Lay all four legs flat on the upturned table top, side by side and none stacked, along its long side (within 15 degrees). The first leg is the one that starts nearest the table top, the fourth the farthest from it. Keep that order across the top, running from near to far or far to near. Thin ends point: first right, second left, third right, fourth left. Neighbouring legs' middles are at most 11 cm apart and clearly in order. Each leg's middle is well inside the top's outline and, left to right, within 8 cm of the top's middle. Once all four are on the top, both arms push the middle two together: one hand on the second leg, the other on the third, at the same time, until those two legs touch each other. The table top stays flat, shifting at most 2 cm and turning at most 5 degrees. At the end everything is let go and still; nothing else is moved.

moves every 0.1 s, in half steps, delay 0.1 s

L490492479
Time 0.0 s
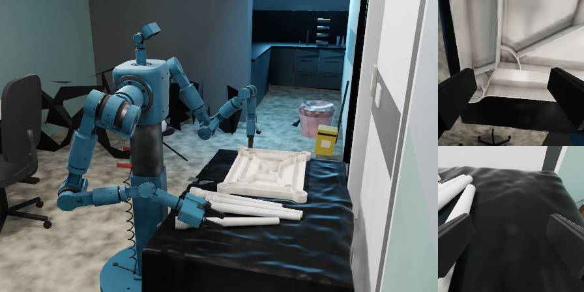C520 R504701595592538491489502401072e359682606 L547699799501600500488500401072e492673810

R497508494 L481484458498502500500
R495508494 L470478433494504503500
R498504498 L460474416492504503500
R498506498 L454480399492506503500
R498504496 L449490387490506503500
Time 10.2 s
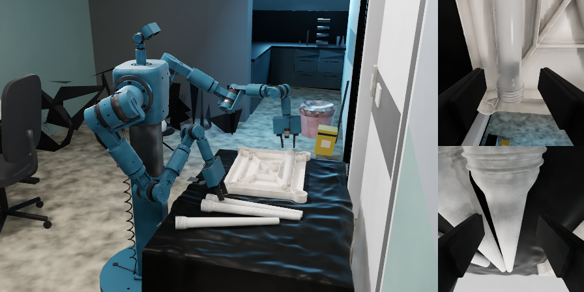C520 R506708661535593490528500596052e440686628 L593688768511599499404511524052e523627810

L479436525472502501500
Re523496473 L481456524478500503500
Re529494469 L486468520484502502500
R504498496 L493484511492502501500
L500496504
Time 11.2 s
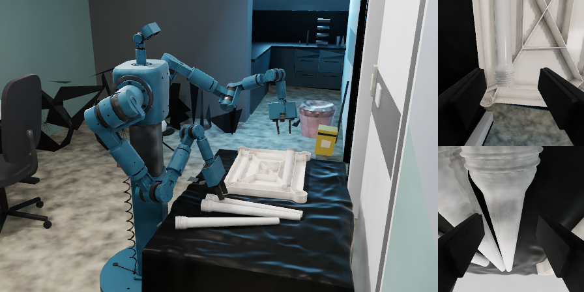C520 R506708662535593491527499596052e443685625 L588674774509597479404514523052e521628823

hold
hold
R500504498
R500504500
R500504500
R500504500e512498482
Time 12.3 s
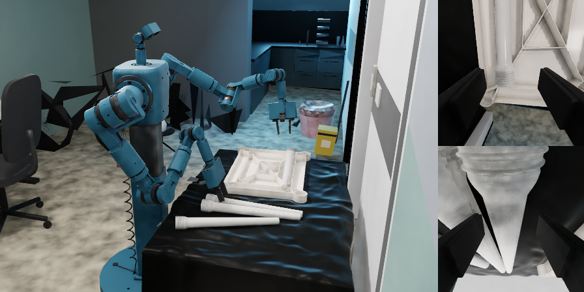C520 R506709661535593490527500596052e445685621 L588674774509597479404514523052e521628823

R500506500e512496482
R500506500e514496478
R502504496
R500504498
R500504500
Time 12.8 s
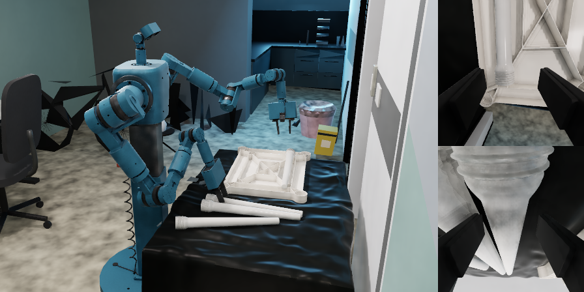C520 R506711661535593490527500596052e447684619 L588674774509597479404514523052e521628823

R500504500
R500504500e509496487
R500506500e510496485
R502504498
R500504500
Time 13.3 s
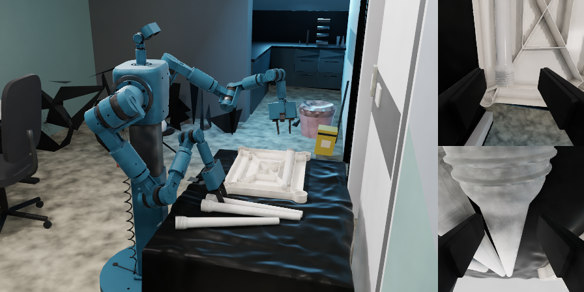C520 R506712661535593490527500596052e447684617 L588674774509597479404514523052e521628823

R500506500
R500506500
R500504500
R500504500e507498489
R500506498e509496487
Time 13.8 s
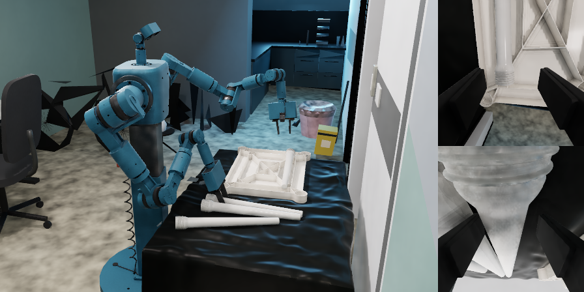C520 R506713661535593490527500596052e447684616 L588674774509597479404514523052e521628823

R500504498
R500504500
R500504500
R500504500
R500506500
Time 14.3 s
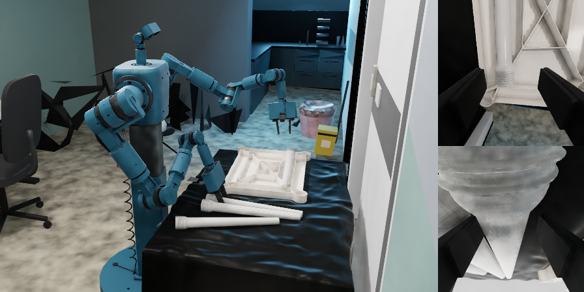C520 R506714661535593490527500596052e448684615 L588674774509597479404514523052e521628823

R500506498
R498506500
R500504500e507496489
Re509496489
hold
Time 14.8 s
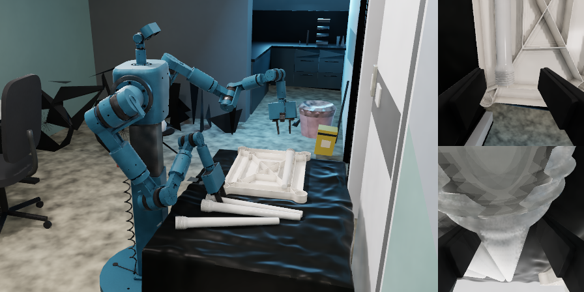C520 R506716661535593490527500596052e448684613 L588674774509597479404514523052e521628823

hold
hold
R500500500500500500460
R500500500500500500460
R500500500500500500461
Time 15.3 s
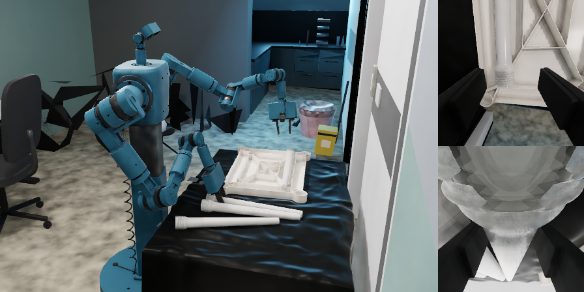C520 R506716661535593490527500596039e449684613 L588674774509597479404514523052e521628823

R500500500500500500462
R500500500500500500462
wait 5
R502478500
R504454500
R511426505
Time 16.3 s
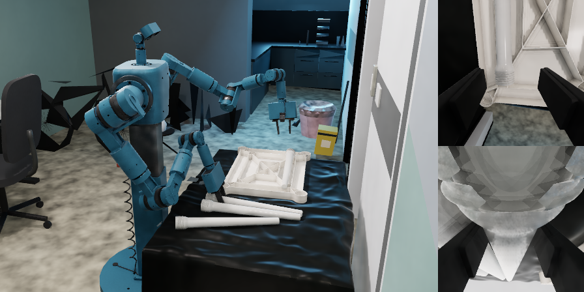C520 R506713660535593490527500596039e451682614 L588674774509597479404514523052e521628823

R515404510
R536410534500482500490
R557420554498466500490
R563452555496456498490
R565482553496448498490
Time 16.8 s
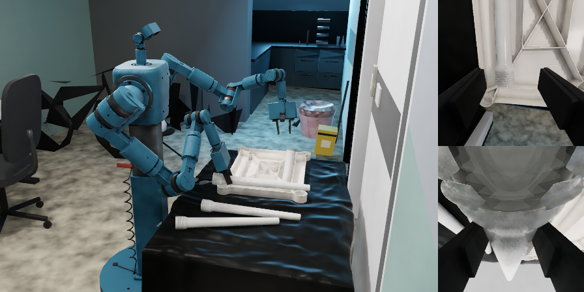C520 R515692669536593495509502600039e466672623 L588674774509597479404514523052e521628823

R564494545494450499490
R562496547494450499490
R560498547494448499490
R562498545494450497490
R562498547494450497490
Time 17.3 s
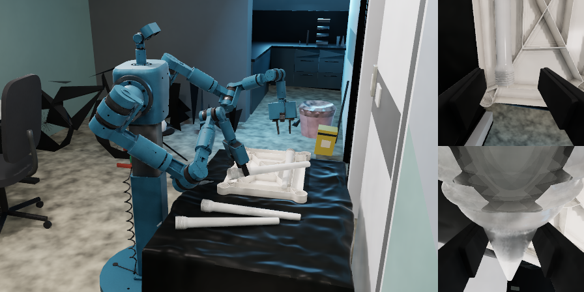C520 R532690684536593509458507590039e479660620 L588674774509597479404514523052e521628823

R562498547496448496490
R562496547496448496490
R560496545496450496490
R562498549497450494490
R562500547495450494490
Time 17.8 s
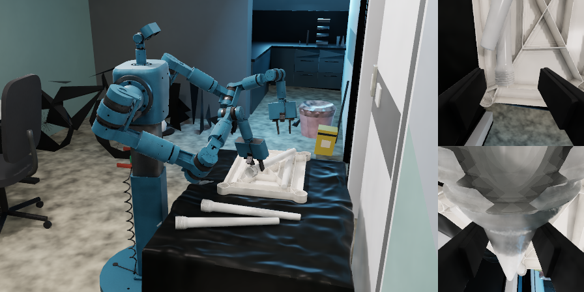C520 R548691697531593522419513557039e488647621 L588674774509597479404514523052e521628823

R557514544495454494490
R557530542499456494490
R537548522500474498490
R519558506
R510552501
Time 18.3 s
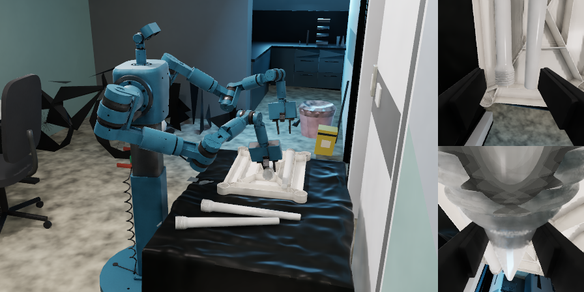C520 R562698706525592530405518525039e491639630 L588674774509597479404514523052e521628823

R506540499
R502524500
R498510500
R498504500
hold
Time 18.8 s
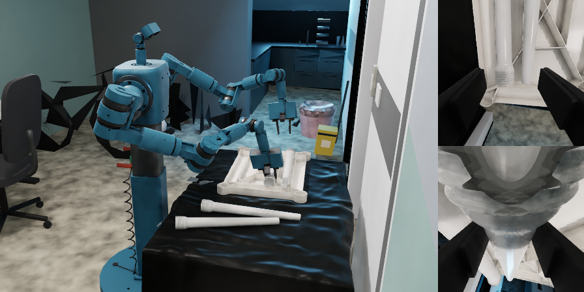C520 R563706707525592530405518525039e489641633 L588674774509597479404514523052e521628823

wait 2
R500500500500498500514
R500498500500498500514
R500498500500500500510
R500498500
R495476493
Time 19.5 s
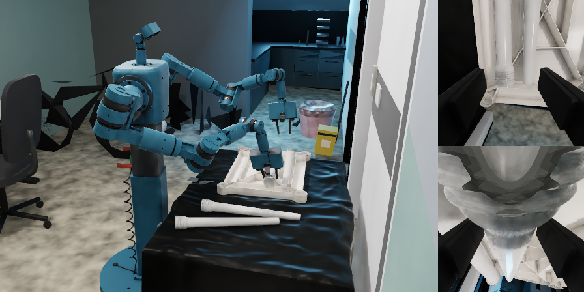C520 R563706707525592530405518524053e489641632 L588674774509597479404514523052e521628823

R488454485
R483432474498496500500
R477416460496492500500
R472438435490468499500
R470468411482446500500
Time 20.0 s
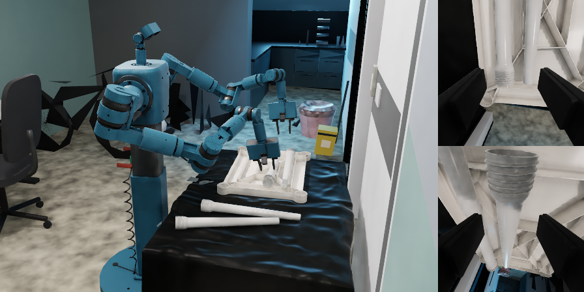C520 R557691700522593529403518515053e492638623 L588674774509597479404514523052e521628823

R473494406480442502500
R476508412482440504500e500502466
R478514412485440506500e497510472
R474516416489440507500
R474516414491440509500
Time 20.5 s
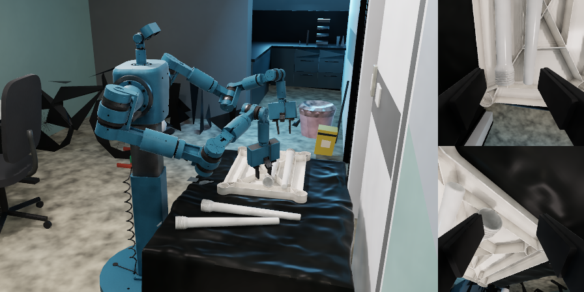C520 R549691676504598520412513455053e494636611 L588674774509597479404514523052e521628823

R476516412491440509500
R478514412493438511500e496508480
R476514412497438512500e494512487
R475514424501444512500
R480514428501448512500
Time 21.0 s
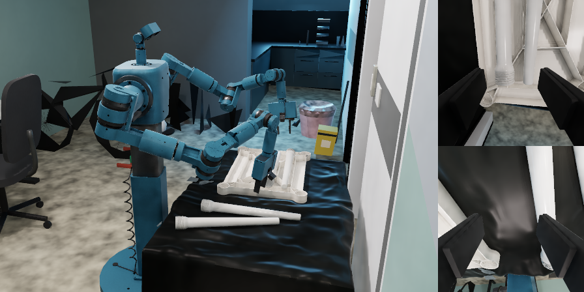C520 R542695651484598510454502411053e494636603 L588674774509597479404514523052e521628823

R483510444501462510500
R489506461501474508500e496510500
R496502480500486504500e497512508
hold
hold
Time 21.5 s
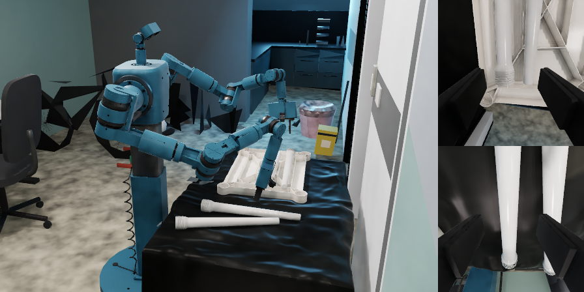C520 R539698639475597504479499402053e493637601 L588674774509597479404514523052e521628823

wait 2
R498524502
R498550504
R496566504
R494574505
R494560501e484534520
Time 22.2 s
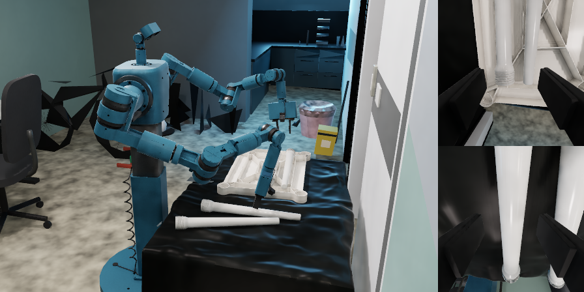C520 R539709640475597505479500402053e492641603 L588674774509597479404514523052e521628823

R496546500e486528520
R496526504
R498510500
R500504500500500500460
R500500500500500500460
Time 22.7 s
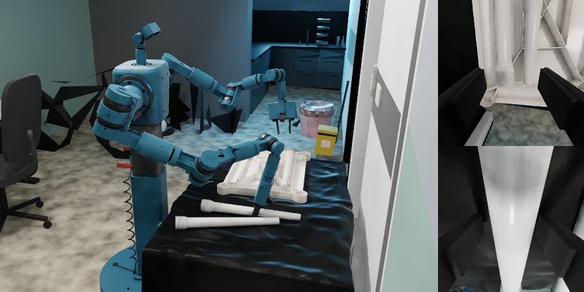C520 R538717640475597505479500402046e490646606 L588674774509597479404514523052e521628823

R500500500500500500461
R500500500500500500468
R500500500500500500468
R500500500500500500468
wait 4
R498476500
R498454500
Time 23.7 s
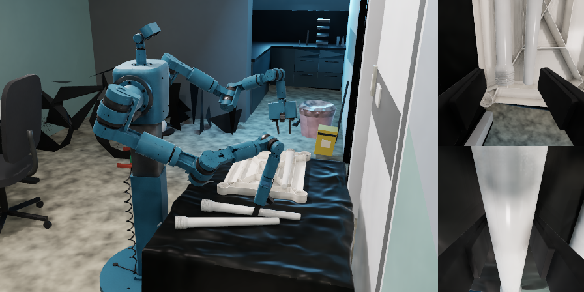C520 R538716641475597505479499402033e490645606 L588674774509597479404514523052e521628823

R501428508
R501410512
R507408540502514498490
R507412564502528498490e515474541
R507446576502540500490e506494548
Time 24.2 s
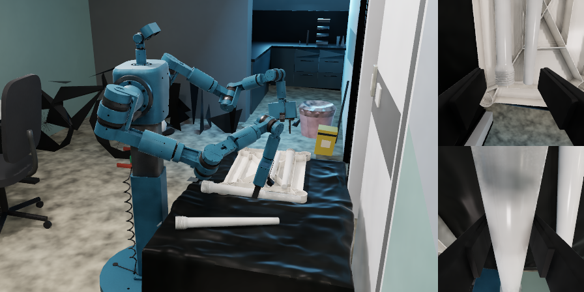C520 R538696646476597507470499404033e493640606 L588674774509597479404514523052e521628823

R505480582504548500490
R503494576504550498490
R502500572504550498490
R502502572502550500490 L484502486
R502502572502550500490 L469502471e492528487
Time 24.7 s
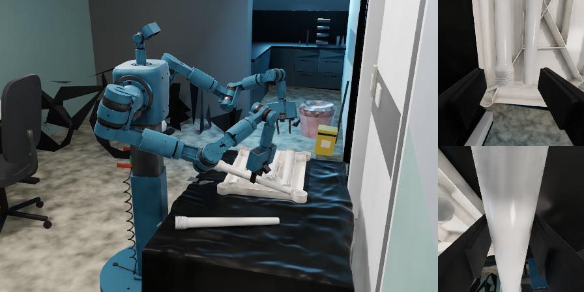C520 R540691667484597519429502430033e492642616 L587674773509597479404514523052e520629823

R503502574502548498490 L451502455500500502500e492536479
R503502574502550498490 L439502441498500504500
R500502572502550498490 L428504432498502504505
R500502572502550498490 L419504425498502504505
R502502572502550498490 L419504423498500504500
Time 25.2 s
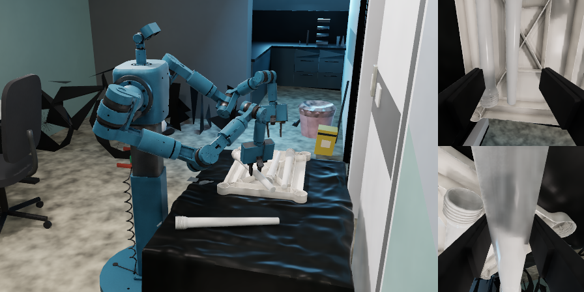C520 R541691686498597526404505474033e488646626 L571674759506598479403511523056e518638817

R501502574500548498490e490500535 L418504421498500504500
R500500566500544498490e496492531 L428502432
R502502554500540496490 L437502443498502504500
R501502544500530498490 L453502455498502504505
R498500534500518500490e511480505 L468502467500502502505
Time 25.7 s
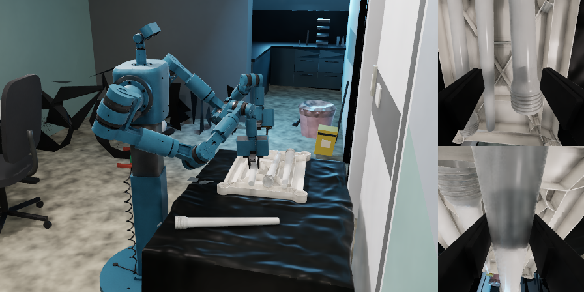C520 R542691704511596525402507518033e485647636 L552675741502598478403508523058e516645807

R502498514500508498490 L484500484
L498500496
hold
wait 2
L497518490
L494538483
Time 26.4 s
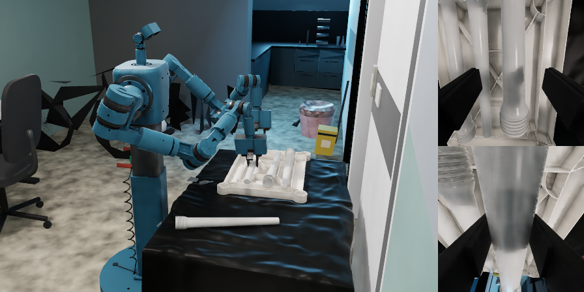C520 R541691708513596524403507523033e486645637 L549676737502598478403507524061e515647804

L494552483
L496558482
L498548486
L499536492
L500522496
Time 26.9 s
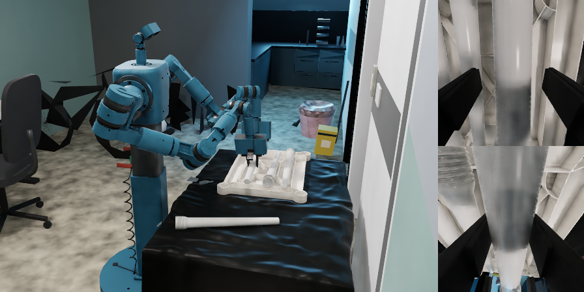C520 R541691708513596524403507523033e486645637 L548688733502598479403507523061e511653803

L500510500
L500504500500500500460
L500500500500500500460
L500500500500500500460
L500500500500500500464
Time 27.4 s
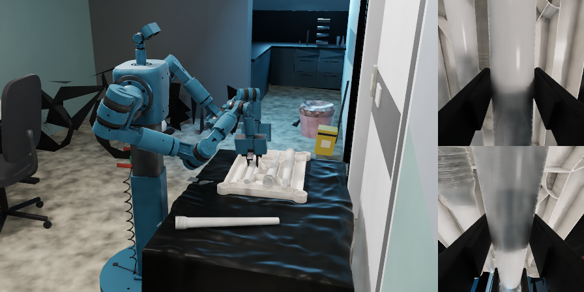C520 R542691708513596524403508524033e486645637 L548691733501598479403506523037e510654803

L500500500500500500464
L500500500500500500464
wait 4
R500498500500500500520
R500498500500500500520
R500498500500502500514
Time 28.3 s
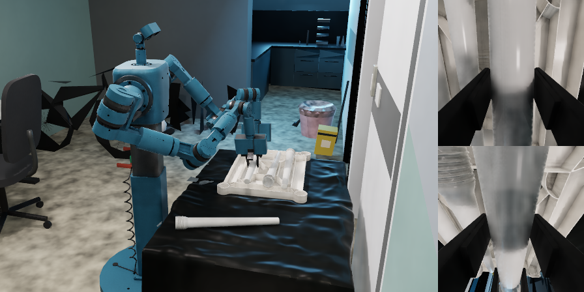C520 R542691708513596524403508523045e486645637 L548691733501598479403506523037e510654803

Re513484486
R497474494e520476480 L507504521
R498452484 L513510543
R488436467500508500500 L522514570
R482426446500516500500 L526518588498500500490
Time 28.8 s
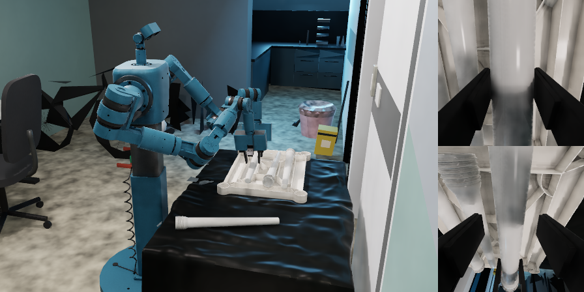C520 R540684705514596523403508525052e488643632 L550692739501598479403507524037e510654808

R476460414502532496500 L529524597
R471496387501546494500 L532528601
R466516379503550494500 L524542572
R466518381505550493500 L519556542
R464526381507550493500 L510550519
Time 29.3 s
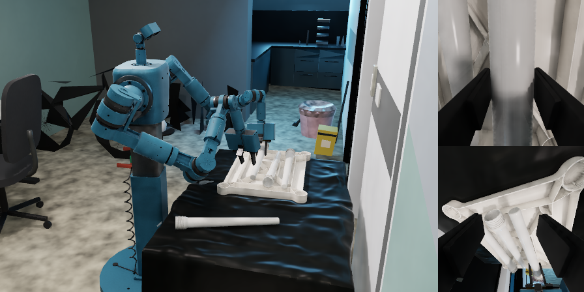C520 R533678679526595518420511559052e484654616 L557701761502597477403507524037e506656825

R464532381507550491500 L505538506
R464538383509548493500 L500524500
R466540383511546491500 L500512500
R464544383511546491500e394576454
R463546386513546490500e381574465
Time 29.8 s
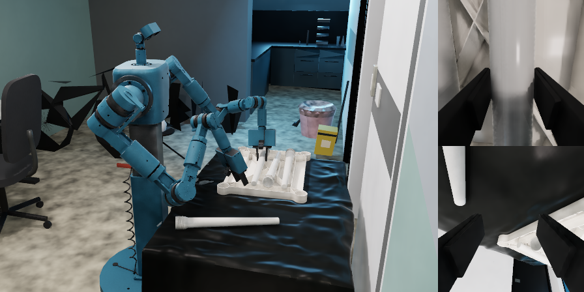C520 R524686646542590510457509590052e465673598 L559708763501597478403507523037e504658826

R464542401513540490500
R469540409511536493500
R478530430509528495500
R482520450507518495500e434526504
R491510475504508498500e462518517
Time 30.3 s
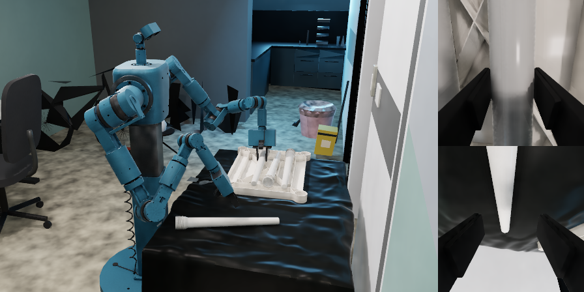C520 R517696622551586504489501599052e440685588 L559708763501597477403507523037e504658826

R494506497
hold
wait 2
R486516500 L500498500498500500516
R472532501 L498498500498500500516
R460548501 L500498500500500500512
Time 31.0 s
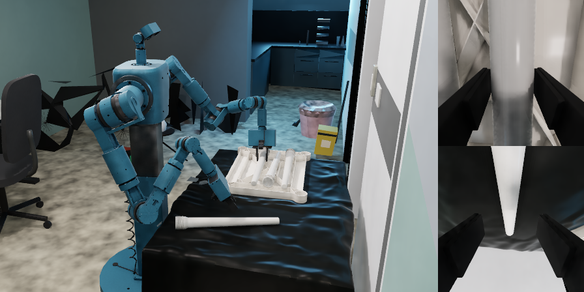C520 R515699621552585505492499600052e431688590 L559708763501597477403507524046e504658826

R453556497e409520513 L500496500
R453558495e406518519 L498476504
R456558499 L499460510
R466546498 L504438516
R473534497 L504422520
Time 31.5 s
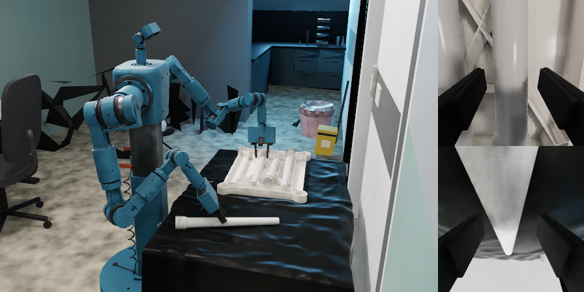C520 R504712620552585505492499600052e411692591 L558702764501597477403506524052e506656826

R486520498e470504516 L533416522500498496500
R494510499e484504522 L559416525501498494500
R498504502500500500460 L579430525501500494500
R500500502500500500460 L593444521501500492500
R500500500500500500461 L583456521501498492500
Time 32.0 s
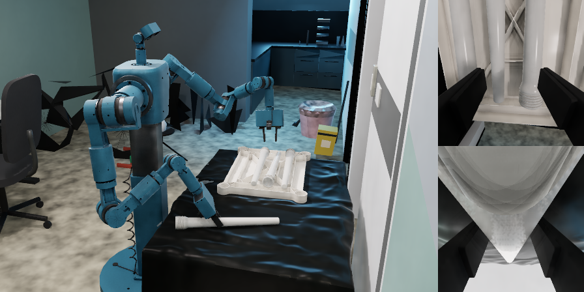C520 R502716619552585504492500600037e404692592 L572682771505598479403510524052e514642827

R500500500500500500466 L570462516501500494500
R500500500500500500466e496504517 L552470512
R500500500500500500466e496504521 L537476508502498498500
L519488504
L504498500
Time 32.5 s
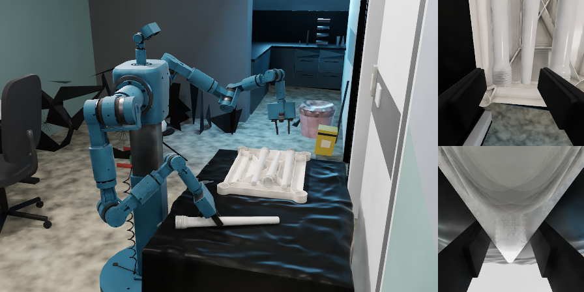C520 R502716620552585505491500600035e404693594 L587674774509598480404513523052e520630823

hold
hold
R512480501
R526460501
R545436507
R556420512e613496551
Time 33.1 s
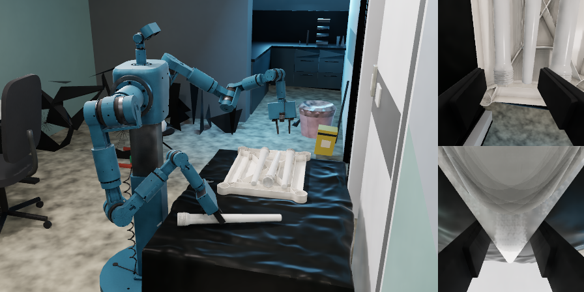C520 R505711619551586504492501600035e412692597 L587674774509598480404513523052e521629823

R570412530e629486570
R578412549502496498490
R564434579500482498490
R544458606500472498490
R527480616498466498490
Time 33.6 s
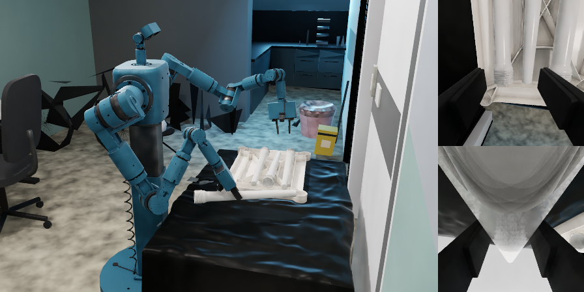C520 R521691633551586508483501599035e442687610 L587674774509598480404513523052e521629823

R516494621498462498490
R510498624498462498490e521486546
R512498621498462498490
R512498623498462498490
R512498623498462498490
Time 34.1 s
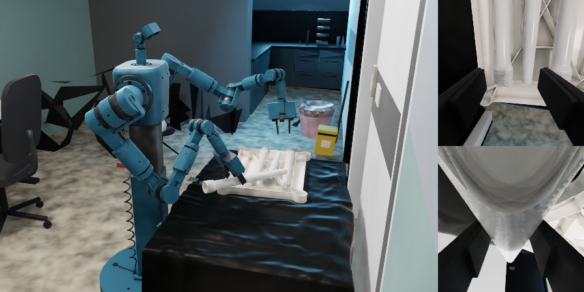C520 R525690666546585524449504586035e451682621 L587674774509598480404514523052e521629823

R510498622498462498490
R512498621498462498490e552464518
R512498623498462498490e558456515
R514496617496464496490
R512496619498462496490
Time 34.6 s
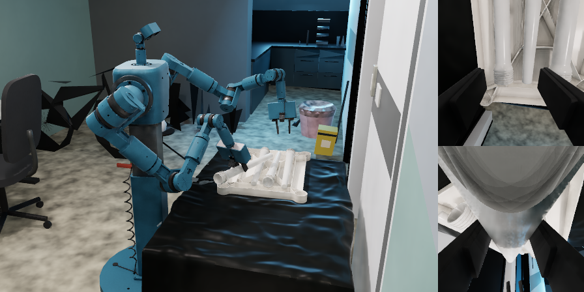C520 R529691700536586537422507562035e463673629 L587674774509598480404514523052e521629823

R512496621500462496490
R512498619500464496490e553436536
R511502615498464498490e573414518
R517520591498472496490
R520536570498482496490
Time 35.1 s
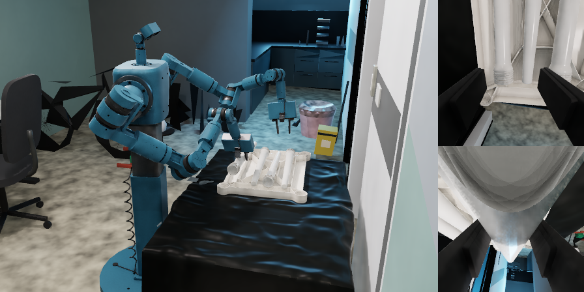C520 R532692733524585547405510530035e477657638 L587674774509598480404514523052e521629823

R515550545498490498490e531452508
R518556520
R512548513
R507536511
R503520506
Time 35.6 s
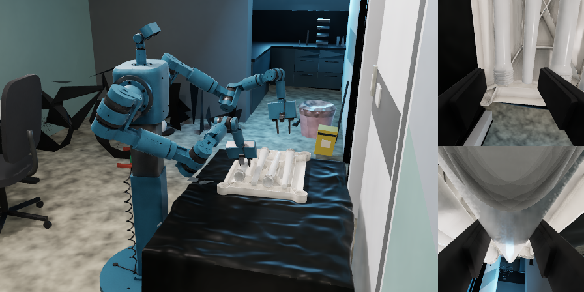C520 R535705742522585548404511524035e482649641 L587674774509598480404514523052e521629823

R500508500
hold
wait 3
R500498502500500500517 L496506486498500500496
R500498502500500500517 L493514473
R500498500500500500513 L489524459500500502490
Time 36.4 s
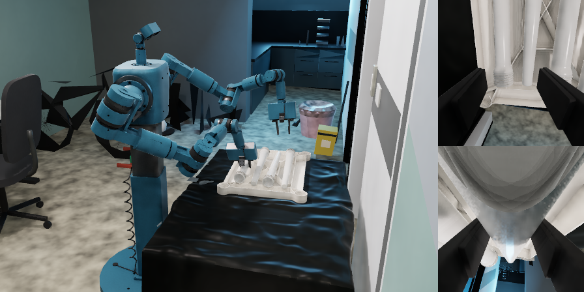C520 R536706743522585548404511524045e482648641 L587675772509597480404514523050e520630822

R500496500 L488530449498502504491
R495478491 L484536435498502504486
R490460479e520488465 L482540428498500504488
R494454468500500500491e524484461 L479542422498500504484
R501454458498500498491 L479544420498500504488
